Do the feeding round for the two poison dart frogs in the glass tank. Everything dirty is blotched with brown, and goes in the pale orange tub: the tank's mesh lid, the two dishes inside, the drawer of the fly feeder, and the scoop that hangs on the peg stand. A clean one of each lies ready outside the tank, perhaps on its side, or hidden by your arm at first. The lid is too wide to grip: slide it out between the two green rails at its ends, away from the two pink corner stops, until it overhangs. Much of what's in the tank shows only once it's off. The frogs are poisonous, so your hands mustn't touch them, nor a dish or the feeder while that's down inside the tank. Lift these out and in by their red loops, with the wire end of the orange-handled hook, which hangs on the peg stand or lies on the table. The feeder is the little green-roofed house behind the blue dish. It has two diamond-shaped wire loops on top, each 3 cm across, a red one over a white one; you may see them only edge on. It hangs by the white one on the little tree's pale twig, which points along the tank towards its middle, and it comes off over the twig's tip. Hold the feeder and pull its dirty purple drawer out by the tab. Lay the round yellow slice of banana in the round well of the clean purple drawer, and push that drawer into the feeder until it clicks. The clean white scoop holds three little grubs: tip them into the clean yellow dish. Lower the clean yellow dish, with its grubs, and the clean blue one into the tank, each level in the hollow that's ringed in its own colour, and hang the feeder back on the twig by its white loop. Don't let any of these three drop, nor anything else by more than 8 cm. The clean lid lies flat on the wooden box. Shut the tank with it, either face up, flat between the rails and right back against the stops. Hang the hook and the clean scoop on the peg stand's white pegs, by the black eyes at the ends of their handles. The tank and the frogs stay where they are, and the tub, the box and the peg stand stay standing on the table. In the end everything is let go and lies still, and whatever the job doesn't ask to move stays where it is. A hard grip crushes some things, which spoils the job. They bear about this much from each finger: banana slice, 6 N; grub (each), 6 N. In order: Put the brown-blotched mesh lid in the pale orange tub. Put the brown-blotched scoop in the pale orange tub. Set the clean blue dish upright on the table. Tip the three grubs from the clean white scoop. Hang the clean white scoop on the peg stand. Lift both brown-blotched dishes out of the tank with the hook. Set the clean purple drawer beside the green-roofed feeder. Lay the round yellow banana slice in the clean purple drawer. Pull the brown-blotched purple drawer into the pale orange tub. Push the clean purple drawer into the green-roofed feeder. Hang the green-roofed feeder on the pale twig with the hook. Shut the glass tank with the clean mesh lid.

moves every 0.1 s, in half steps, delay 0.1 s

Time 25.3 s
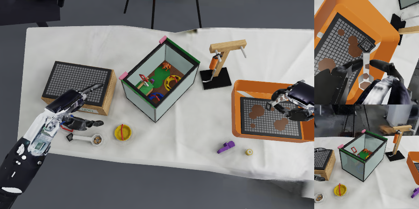C569 R589673322459586530459453578009e592636240 L457663319589538523505440580094e396660240

R530514482498474474497e509466507
R530512482496474474497e511462506
R536510481496474470497
R528512482498474472497
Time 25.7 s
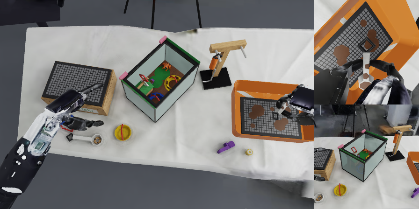C569 R595677318471593521436465569009e593631241 L457663319589538523505440580094e396660240

R527514480498474472497
R524518484499480478497
R515520492498486486497
R509522495498490488497e499482510
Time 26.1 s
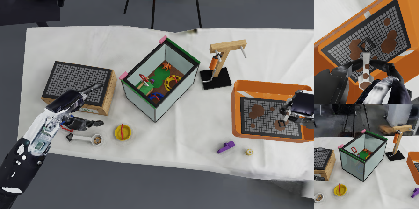C569 R599680315484597517422477558009e594628241 L457663319589538523505440580094e396660240

R502512500499494494497e501478510
R506504501
R503508504
R498512502
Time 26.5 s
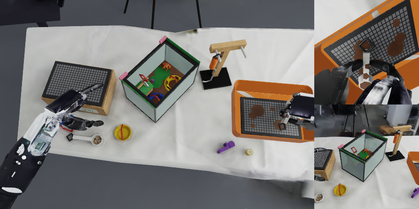C569 R601684314488598515418482555009e594626243 L457663319589538523505440580094e396660240

R496512503
R498512500e497490508
R498512500e497488508
R503506504
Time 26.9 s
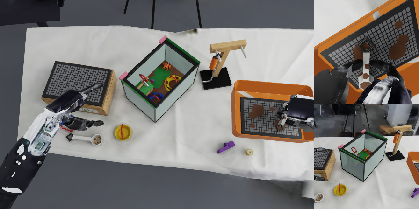C569 R600687313487598515418481555009e593626244 L457663319589538523505440580094e396660240

R503502504
R498502502502500500526
R498500502502500500526
R498500500500500500516
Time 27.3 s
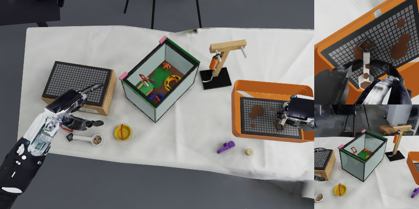C569 R600687314488598515418481555016e593625245 L457663319589538523505440580094e396660240

R500500500500500500506
hold
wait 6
R500488500 L493502497503502508500
R502476498 L487502492507502517500
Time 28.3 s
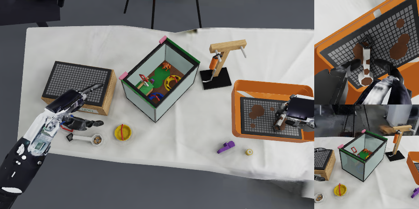C569 R600687314488598515418481555024e593625244 L457663319589539523505440580094e395660239

R504468497 L484502490507504521500
R502478500 L491502493502502514500
R500478502 L489504492504502516500
R500472502e504470501 L482506488507504523500
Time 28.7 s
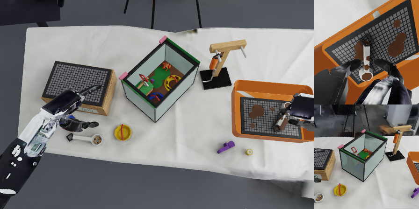C569 R601683313488598515418482555024e595623243 L454664317584548524514438577094e392657239

R502470502e504466501 L482506490507504523500
R503480504 L480506491508504525494
R501492504 L476508487508506529494
L482506490505504521500
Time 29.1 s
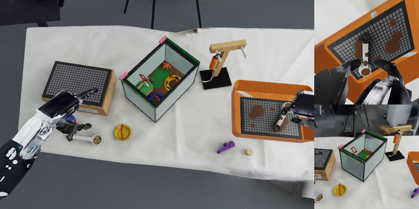C569 R601679313488598515418481555024e595619243 L450665316575561525527437573092e389652238

L482508490505504521500
L478510489508506527500
Re497484508 L483508492505504521500
Re497482508 L483510492505504521500
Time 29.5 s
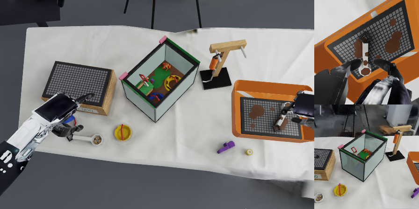C569 R601679313488598515419481555024e595618243 L446666314565571526540439569090e386647237

R502494502 L478512491508504527500
L483508492507504521500
R500504498 L483510492507504521494
L477512493508504527494
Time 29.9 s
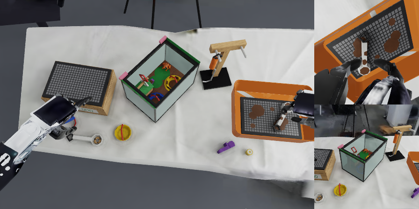C569 R601679314488598516418481555024e595617244 L443668313553580529551443564088e383642236

L483510492505504521500
L483510492505504521500
Re497486507 L479514493508504527500
Re497484508 L483512494507504521500
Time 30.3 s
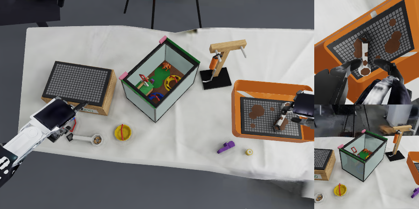C569 R600679313488598515418481555024e595616244 L439670312540586532562449560084e382638236

R504496501 L483512494505504521500
L479514495508504527500
L485510496507504521500
L487510496507504521494
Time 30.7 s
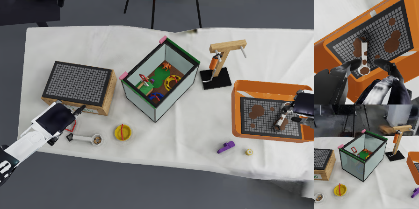C569 R601679314488598516418481555024e595615245 L435673311525590536572458555084e381635235

L483514496508504525494
L485512496505504520500
L488510498505504520500
L486510498507504521500
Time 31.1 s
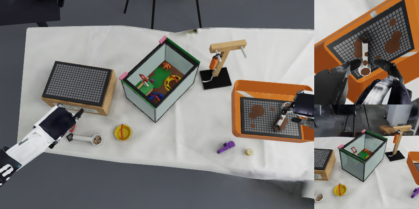C569 R601679313488598515418481555024e595614245 L432675310513591540579467551080e380633236

Re497486507 L488512498507502521500
Re497486507 L492508499504502514500
L496506501504502512500
L492508501506502515500
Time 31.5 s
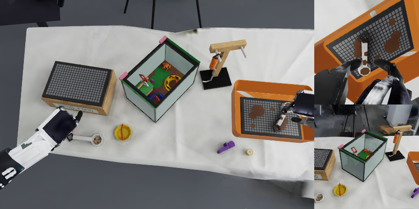C569 R601679314488598516418481554024e594613246 L430677310502590543584475549080e380632236

R499504496 L492510499506502515500
L492510499504502514500
L494506501501502510500
L496506501503502510500
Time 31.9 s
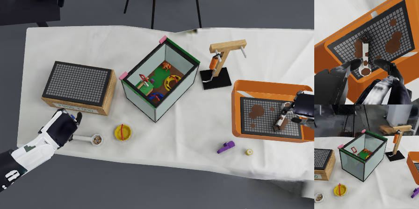C569 R601679313488598515418482555024e594613246 L428679310493588547587482546080e380632237

L496506501504502512500
L496508499504502512500
Re495488507 L496506501503502510500
Re495488509 L496508501503500510500
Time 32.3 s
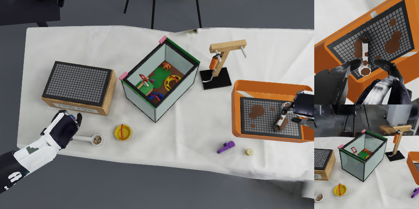C569 R601679313488598515419481555024e594613246 L427680309487586549589488544079e380632237

R500496502 L494508501504500512500
L498506500501502508500
L498504500501502508500
L496506501503502510500
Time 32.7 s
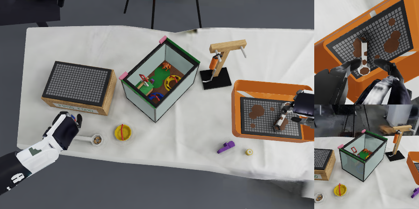C569 R601679314488598516418481555024e594611246 L426681309482584551590493543079e381633238

L496508501503502510500
L496508501504500512500
L496508503504500512500
L500504502503502506500
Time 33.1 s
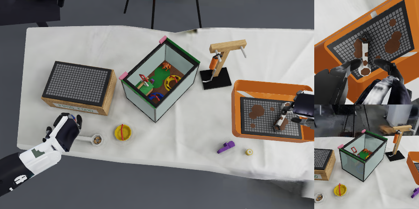C569 R601679313488598515418481555024e594611247 L426682310477581553590498543079e381634238

L500502500
hold
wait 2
L498504502
L497508507
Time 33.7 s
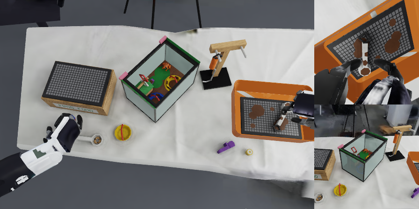C569 R601679313488598516418481555024e594611247 L426683310475580554591500542079e381634238

L497510507
L499510506
L499508506
L499506506
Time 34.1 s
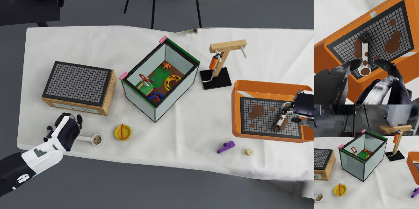C569 R601679313488598516418481555024e594611247 L425685311475580554591500542079e381636239

L499506506
L499506506
L499506504
L499506504
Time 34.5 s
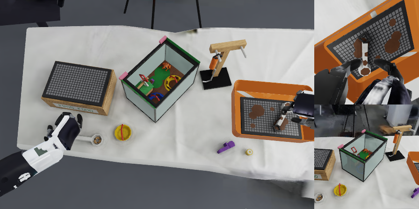C569 R601679313488598516418481555024e594611247 L424686312475580554591500542079e382637239

L499506506
L499506506
L499506506
L499506504
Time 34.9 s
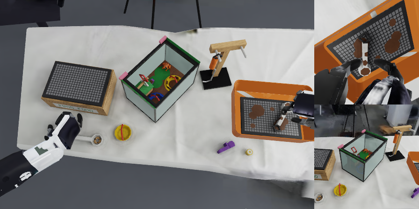C569 R601679313488598516418481555024e594611247 L424688313475580554591500542079e382637239

L499506504
L501504504
hold
hold
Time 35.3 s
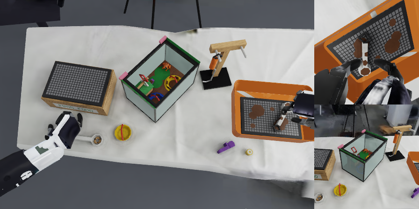C569 R601679313488598516418481555024e594611247 L424689313475580554591500542079e382638240

L500500500500500500465
L500500500500500500465
L500500500500500500486
hold
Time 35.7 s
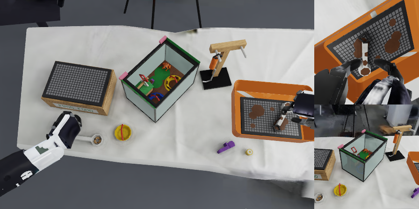C569 R601679313488598516418481555024e594611247 L424689313475580554591500542050e383638240

hold
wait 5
L500488500
L500476500
L498468502
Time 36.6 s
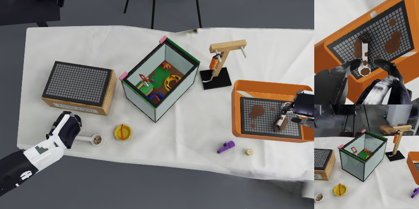C569 R601679313488598516418481555024e594611247 L424688313475580554591500542050e382638240

L498474502
L500474500
L500470500
L500468502
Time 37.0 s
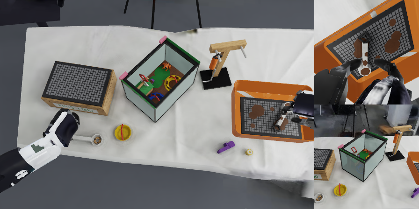C569 R601679313488598516418481555024e594611247 L424682313475580554591500542050e381635240

L500478502
L500490500
hold
hold
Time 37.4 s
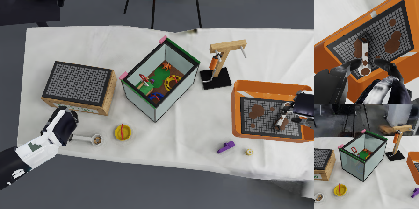C569 R601679313488598516418481555024e594611247 L424679314475580554591500542050e381633240

hold
L502500498498500498500e500500502
L513502494495500493500e501500504
L527504490490500485500e501500508
L540506486486502476500e504500512
L554506480482502470500e504500514
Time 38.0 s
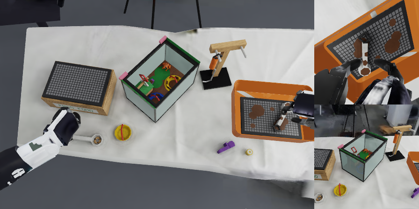C569 R601679313488598516418481555025e594611247 L426680312479584551591497542050e381632240

L563506475477502467500e505500518
L568502470476502463500e505500520
L572500465474502461500e505498521
L575498461470502462500e507498523
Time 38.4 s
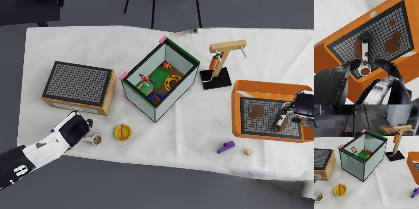C569 R601679313488598516418481555025e594611247 L440681306504594533588480544050e382632244

L575492457469502464500e507498523
L570488455467502466500e507496521
L564486454467500468500e507496521
L558484455470500472500e507496519
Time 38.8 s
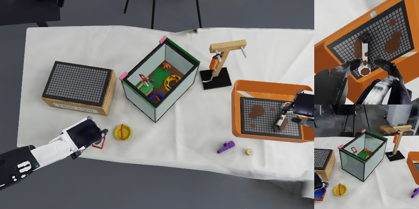C569 R601679313488598516418481555025e594611247 L454680296529595510581470551050e383631248

L551484458473500478500e507496517
L541486464475500481500e506496515
L534486469480500485500e504496514
L525490476484500488500e503496510
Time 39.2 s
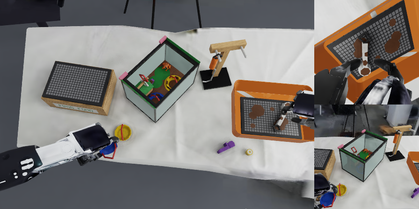C569 R601679313488598516418481555025e594611247 L463677288544590491576469558050e384630251

L514494486491500493500e503498506
L505498495e500500502
hold
hold
